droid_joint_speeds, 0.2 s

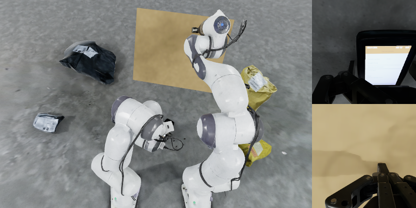R joints 3 5 -1 -94 3 150 -5, 765 -188 558, 77 5 -64, -7 100 0, 0. L joints -30 22 -6 -162 -11 208 4, 368 -13 4, 35 -19 -92, 50 87 0, 88. Camera -156 32 1220, 53 2 -85, 4 -100 1

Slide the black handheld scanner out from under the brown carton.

[0.03, -0.40, 0.01, -0.59, -0.06, 0.19, 0.08, 1.00, -0.01, -0.41, 0.01, -0.11, -0.04, -0.29, 0.02, 0.00]
